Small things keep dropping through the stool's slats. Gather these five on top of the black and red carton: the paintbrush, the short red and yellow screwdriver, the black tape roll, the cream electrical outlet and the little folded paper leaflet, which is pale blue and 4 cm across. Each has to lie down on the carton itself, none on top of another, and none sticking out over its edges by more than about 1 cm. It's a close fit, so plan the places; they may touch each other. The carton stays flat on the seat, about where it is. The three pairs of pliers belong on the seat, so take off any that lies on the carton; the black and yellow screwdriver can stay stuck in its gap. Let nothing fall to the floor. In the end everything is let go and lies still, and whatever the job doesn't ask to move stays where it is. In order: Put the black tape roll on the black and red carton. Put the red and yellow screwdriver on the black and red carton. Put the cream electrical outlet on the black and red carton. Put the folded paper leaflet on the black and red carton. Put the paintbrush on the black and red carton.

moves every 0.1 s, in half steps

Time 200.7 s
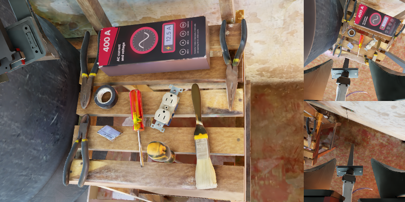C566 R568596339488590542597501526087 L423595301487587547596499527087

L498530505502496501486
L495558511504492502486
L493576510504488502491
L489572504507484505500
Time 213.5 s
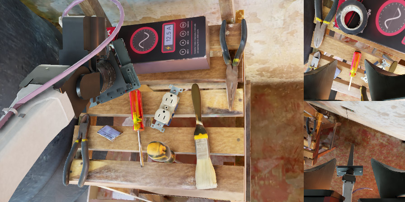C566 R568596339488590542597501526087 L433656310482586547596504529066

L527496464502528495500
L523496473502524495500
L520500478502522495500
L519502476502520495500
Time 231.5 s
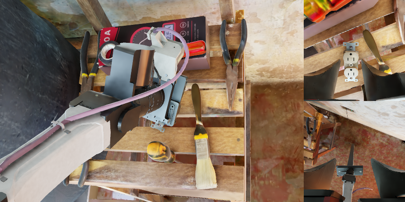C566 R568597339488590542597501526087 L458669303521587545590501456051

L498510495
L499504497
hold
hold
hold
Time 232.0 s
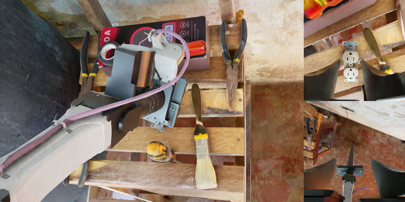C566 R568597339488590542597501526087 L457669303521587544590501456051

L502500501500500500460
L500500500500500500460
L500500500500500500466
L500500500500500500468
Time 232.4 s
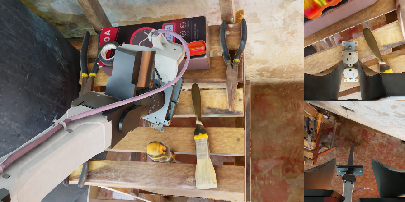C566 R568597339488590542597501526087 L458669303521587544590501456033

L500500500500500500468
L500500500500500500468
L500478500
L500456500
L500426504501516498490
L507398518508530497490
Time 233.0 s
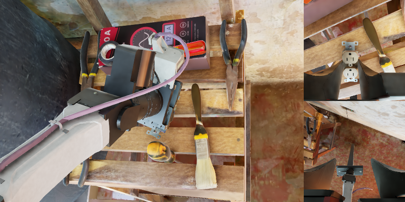C566 R568597339488590542597501526087 L456667298519591537589500454033

L514376543517544492490
L515370555520550489490
L509382563517552490490
L507392569516556489490
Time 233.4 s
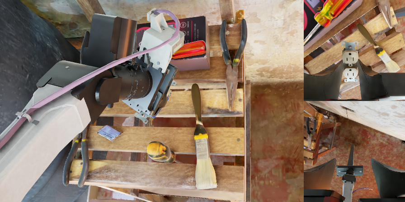C566 R568597339488590542597501526087 L456652304528590534577500437033

L505412583513558490490
L503434589510558491490
L501454592510560493490
L500460594510558491490
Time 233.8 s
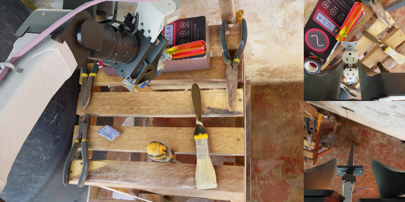C566 R568597339488590542597501526087 L455645317537590524559497419033

L504466570513544490490
L505472563513542490490
L503472558510538491490
L502474566511536490490
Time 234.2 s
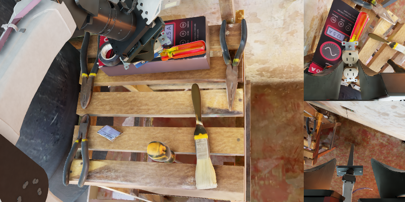C566 R568597339488590542597501526087 L455644326542589517543497410033

L500478550510528491490
L501486538508524491490
L503488532508522491490
L502492531508518491490
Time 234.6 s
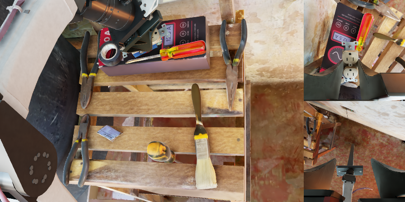C566 R568597339488590542597501526087 L454645331544589514533498406033

L501494527506516492490
L502490525506514492490
L502490525506514492490
L502490525506514492490
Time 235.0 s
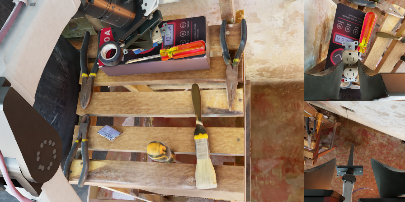C566 R568597339488590542597501526087 L454647333545589511527498404033

L501488522506512492490
L500486520506508492490
L502482516506504492490
L501478513506504492490
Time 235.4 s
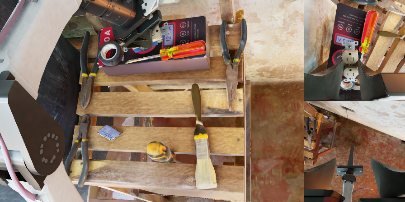C566 R568597339488590542597501526087 L454648334546589510524498403033

L503478512504502491490
L503478512504502491490
L501480512504502491490
L500486509503502493490
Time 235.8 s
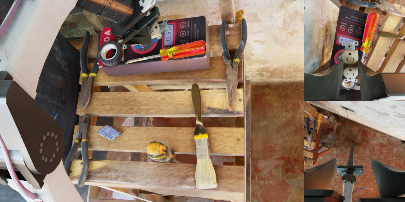C566 R568597339488590542597501526087 L454646336548587511523499403033

L503492503
L504496502
hold
hold
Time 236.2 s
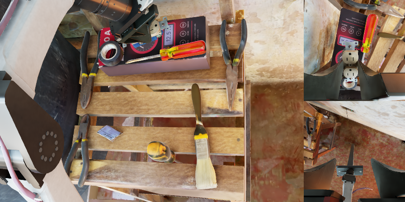C566 R568597339488590542597501526087 L454646336549586511522499403033

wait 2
L497512501
L495522502
L493530501
L492530499
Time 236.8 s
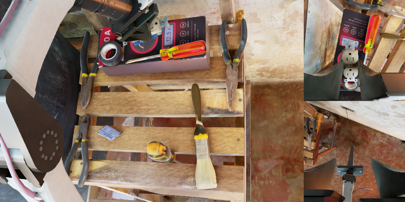C566 R568597339488590542597501526087 L454646338550586512522501403033

L493534490
L496536489
L497538488
L495540487
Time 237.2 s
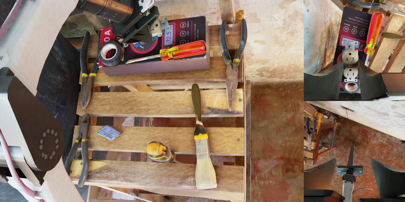C566 R568597339488590542597501526087 L454649338550586512522501403033

L495540487
L497534488
L497528488
L497522488
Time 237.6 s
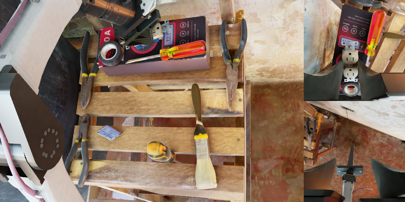C566 R568597339488590542597501526087 L454651338550586512522501403033

L497520488
L497520488
L497520488
L495514491
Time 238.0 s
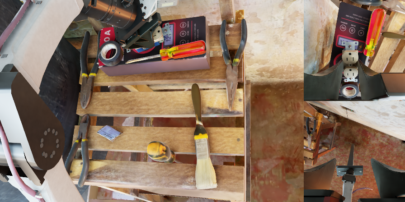C566 R568597339488590542597501526087 L453653337549586511522499403033

L497508497
L498504499
hold
hold
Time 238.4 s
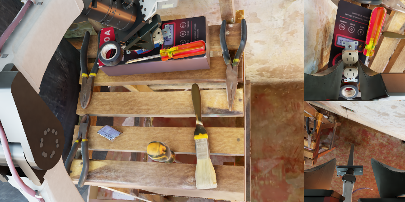C566 R568597339488590542597501526087 L453654336549586510522499403033

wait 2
L500500500500500500514
L500500500500500500512
L500500500500500500511
hold
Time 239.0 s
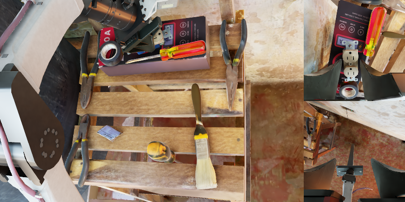C566 R568597339488590542597501526087 L453654336549586510522499403044

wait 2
L500486500
L500472500
L500446500
L500420509
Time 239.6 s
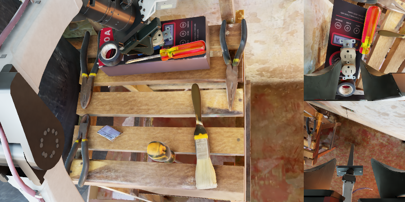C566 R568597339488590542597501526087 L453651334549587507522495403044

L485430494509488504500
L470452469508474508500
L465466454504470511500
L456470446501464512500
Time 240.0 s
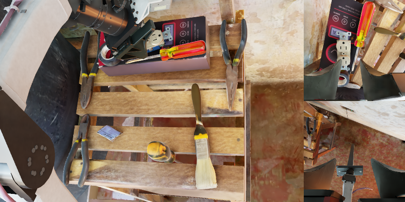C566 R568597339488590542597501526087 L450648329546588511530497405044

L453482442503462512500
L453494438499462513500
L450496434498460514500
L449498436498458514500
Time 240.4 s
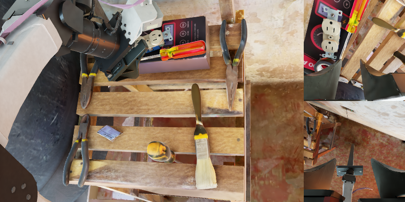C566 R568597339488590542597501526087 L443651319539591516546496411044

L450498439499460513500
L450498441499458513500
L449502438499458513500
L451500442499460513500
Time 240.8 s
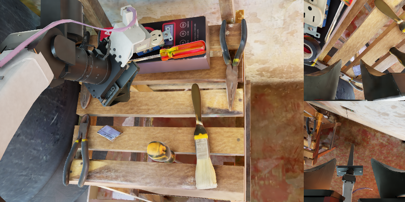C566 R568597339488590542597501526087 L436654307531593519561496421044

L451502442499458513500
L453502442499460513500
L454502445497462512500
L465496465500470511500
